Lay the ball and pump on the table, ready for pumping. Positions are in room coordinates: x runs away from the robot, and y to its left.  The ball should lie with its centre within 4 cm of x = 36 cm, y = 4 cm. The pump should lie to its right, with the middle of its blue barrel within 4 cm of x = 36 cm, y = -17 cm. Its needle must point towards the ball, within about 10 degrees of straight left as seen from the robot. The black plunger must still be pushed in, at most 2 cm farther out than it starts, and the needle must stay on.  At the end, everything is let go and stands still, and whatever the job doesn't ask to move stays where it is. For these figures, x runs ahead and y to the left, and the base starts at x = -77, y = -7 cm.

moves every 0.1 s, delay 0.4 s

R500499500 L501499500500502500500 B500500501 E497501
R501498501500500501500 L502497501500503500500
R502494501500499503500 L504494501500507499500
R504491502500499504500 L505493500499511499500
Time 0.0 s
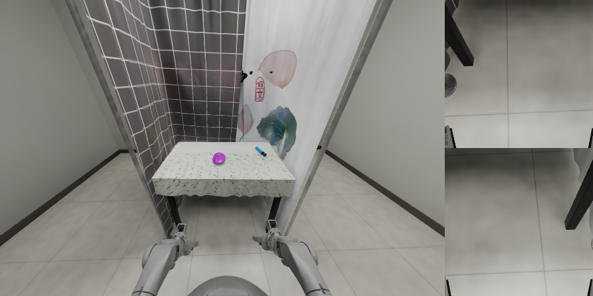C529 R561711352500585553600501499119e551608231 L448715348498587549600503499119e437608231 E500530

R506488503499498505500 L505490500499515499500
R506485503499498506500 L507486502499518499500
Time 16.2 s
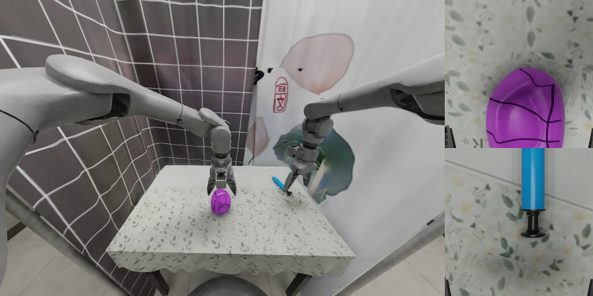C529 R595628371501600497596500529119e604512306 L499628361500600508400500501119e441497315 E500530

B522503500
B522503500
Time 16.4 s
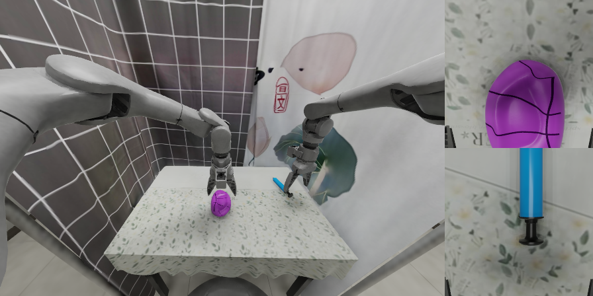C529 R595629372501600497596500530119e604512308 L499629363500600508400500501119e441498316 E500530

B522503500
B522503500
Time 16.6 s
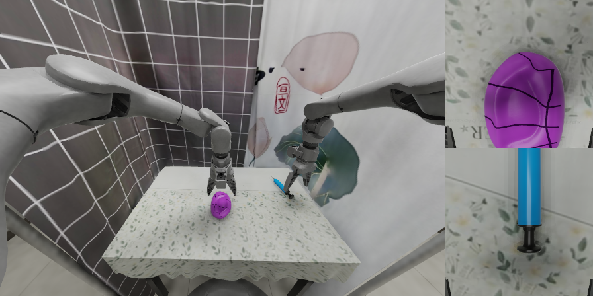C529 R593627370501600497596500529119e601510305 L497627361500600508400500502119e438496315 E500530

B522503500
B522503500
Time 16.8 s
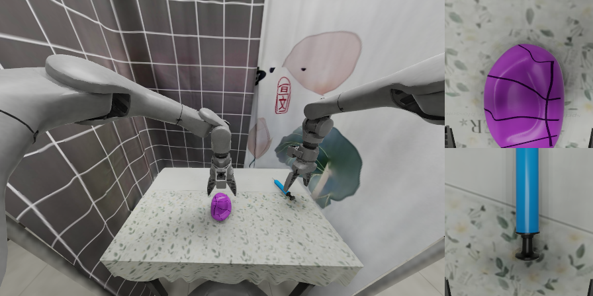C529 R594627369501600497596500528119e602511305 L497627361500600508400500502119e438496316 E500530

B522503500
B522503500
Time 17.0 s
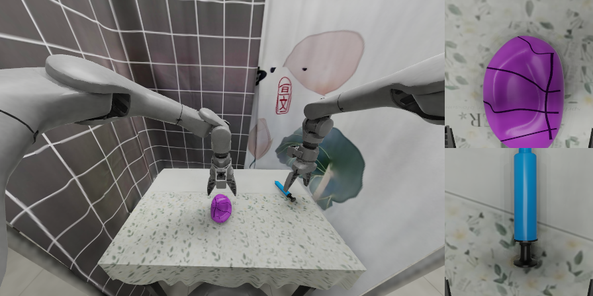C529 R595627372501600497596500529119e603510307 L498627363500600508400500501119e440496317 E500530

B522503500
B517503500
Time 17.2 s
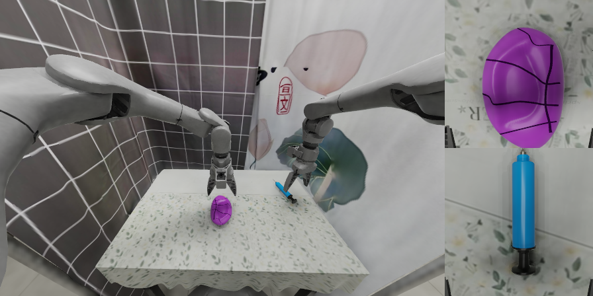C529 R594628372501600497596500529119e603512307 L498628362500600508400500501119e440497316 E500530

B512503500
B508502500
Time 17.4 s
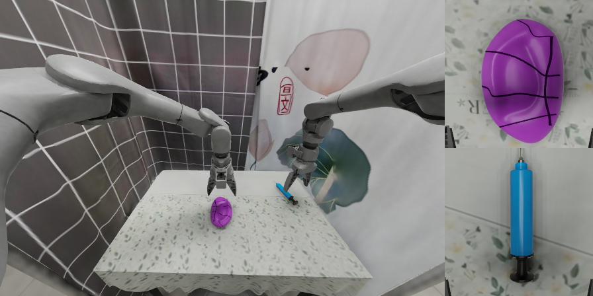C529 R593628371501600497596500529119e602511307 L497628362500600508400500501119e439497316 E500530

hold
hold
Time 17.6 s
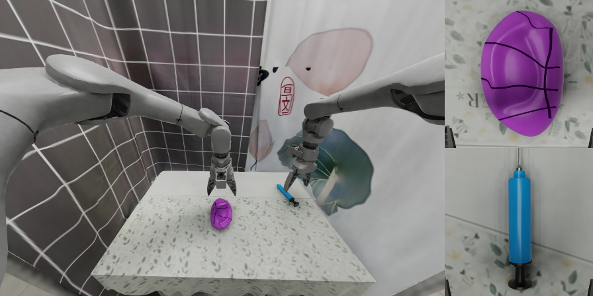C529 R594627375501600497596500529119e602510310 L497627366500600508400500502119e439496320 E500530

hold
hold
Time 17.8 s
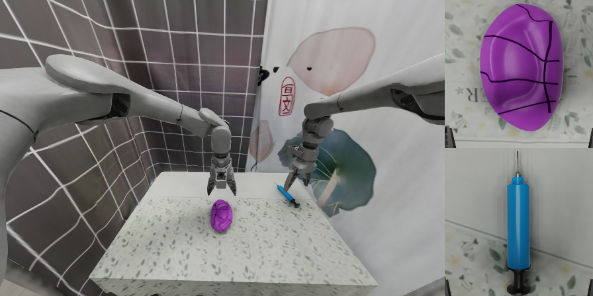C529 R595627369501600497596500529119e603511304 L499627360500600508400500501119e440496314 E500530

hold
R499503503500500500460 L500503497
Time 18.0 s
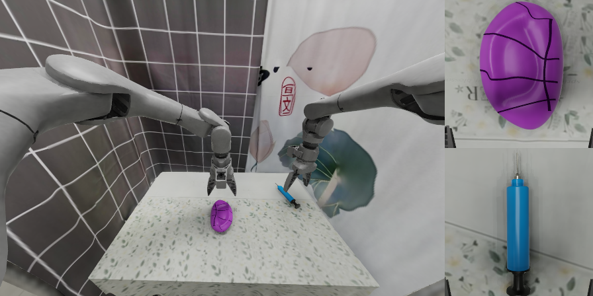C529 R595627369501600497596500529119e603511304 L499627359500600508400500501119e440496314 E500530

R498506506500500501460 L500505493500501500500
R497510508500500501460 L499508492
R497511508501500500481 L499508494
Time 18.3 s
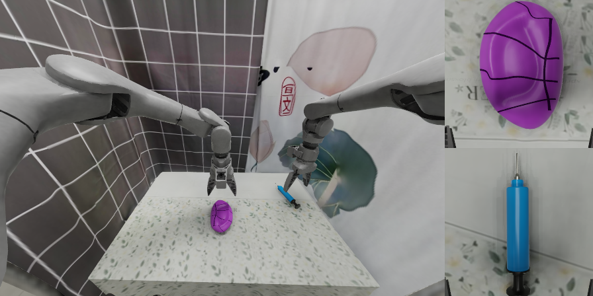C529 R595627369501600497596500529119e603511304 L499627359500600508400500501119e440496314 E500530

R498511507501500500490e493501505 L499508494501501500500
R497510506e493500505 L499508494
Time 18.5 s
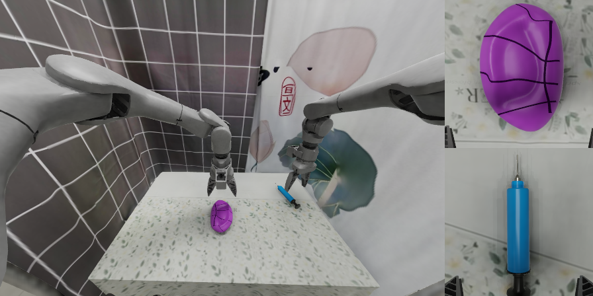C529 R595628369501600497596500529086e603511304 L499628358500600508400500502119e440496314 E500530

R496507507 L499508495
R497507504 L499507496
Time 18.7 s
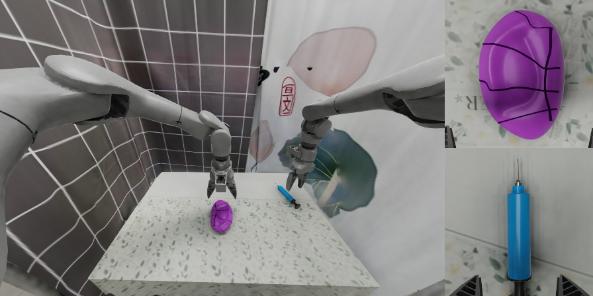C529 R594630371500600498596500529060e602512305 L499629356500600508400500503119e440496314 E500530

R499508502 L499507497
R499508502 L499507498
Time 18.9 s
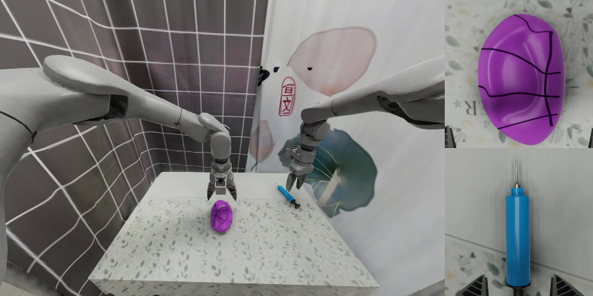C529 R594632372500600498596500528055e601513306 L499631355500600508400500504119e439497314 E500530

R499508502501499500500 L499507498
R499507503 L499506499
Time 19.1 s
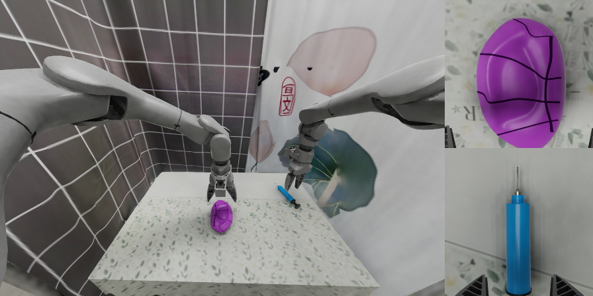C529 R593633373500600498596500529055e599513307 L498632354500600508400500504119e439497314 E500530

R499506502 L500506499
R499505502 L500505499
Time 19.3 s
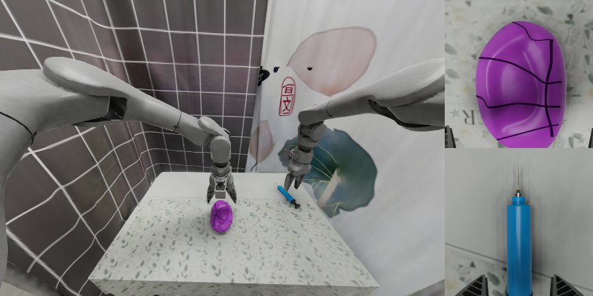C529 R593634374500600498596500528055e599514308 L498633353500600508400500504119e439497314 E500530

R498505502 L499505499
R498505502 L499505499
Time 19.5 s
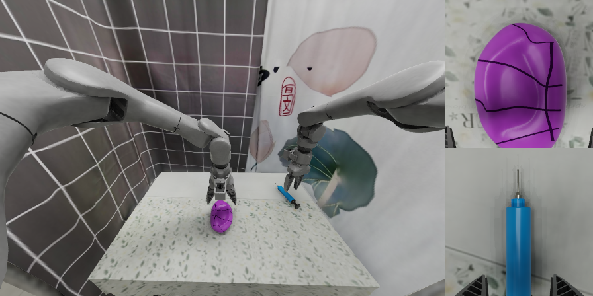C529 R593635374500600499596500529055e599515308 L498634352500600508400500504119e439498314 E500530

R498504502 L500504499
R498504502 L500504500501501500500
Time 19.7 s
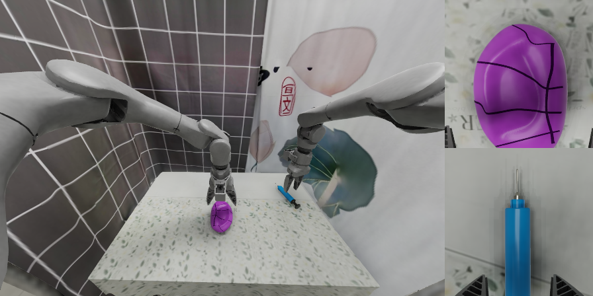C529 R593636374501600499596500529055e599515308 L498635352500600508400500504119e439498314 E500530

R499504502 L500504500
R499504501 L499504500
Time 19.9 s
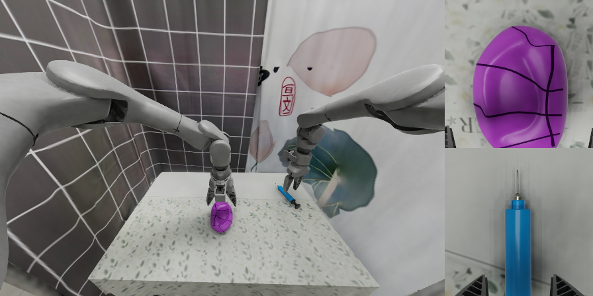C529 R593637375500600499596500529055e599516308 L498636351500600508400500504119e439498314 E500530

R499503502 L499503500
R499503502 L500503500
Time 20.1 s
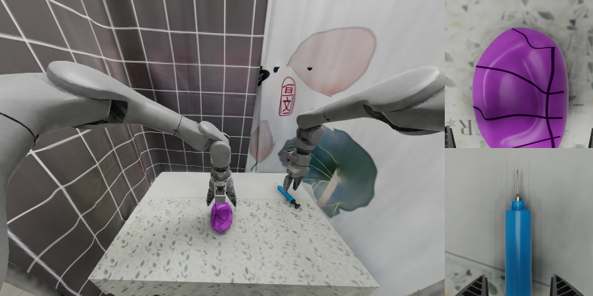C529 R593638375500600499596500529055e598517308 L498636351500600509400500504119e439499314 E500530

R499503502 L500503500
R499503502 L500504500
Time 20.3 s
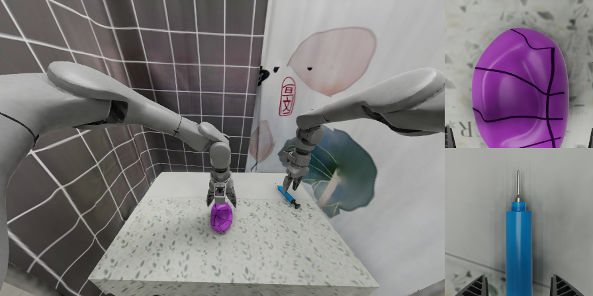C529 R593638375500600499596500529055e598517309 L498637351500600509400500505119e439499314 E500530

R499503502 L500504500
R500504502 L499504500
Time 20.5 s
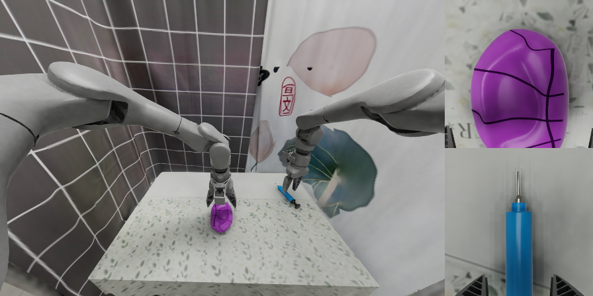C529 R593639375500600499596500529055e598518309 L498637350500600509400500505119e439499315 E500530

R500504502 L499503500
R499503502 L500503500
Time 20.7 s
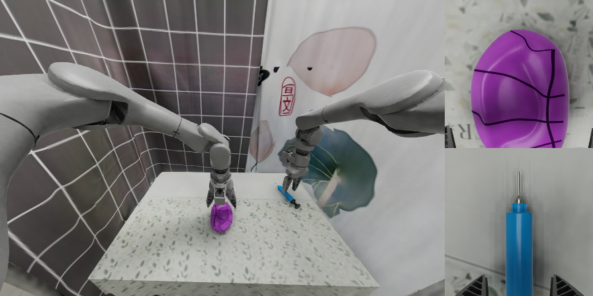C529 R593639375500600499596500529055e598518309 L498638350500600509400500505119e439499315 E500530

R499502501 L500503501
L500502501
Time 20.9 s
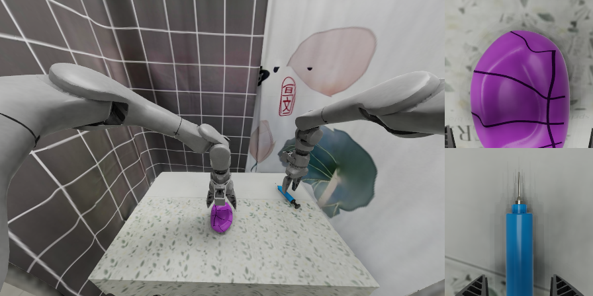C529 R593640376500600499596500529055e598518309 L498638350500600509400500505119e439499315 E500530

hold
hold
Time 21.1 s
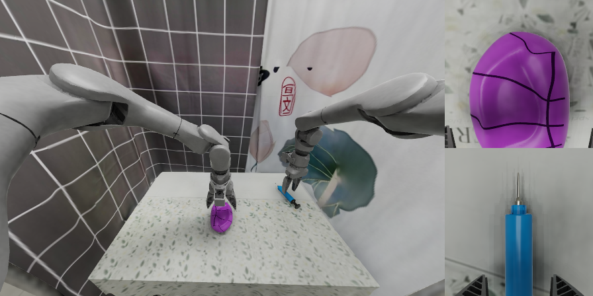C529 R593640376500600499596500529055e597519309 L498639350500600509400500505119e439500315 E500530

hold
hold
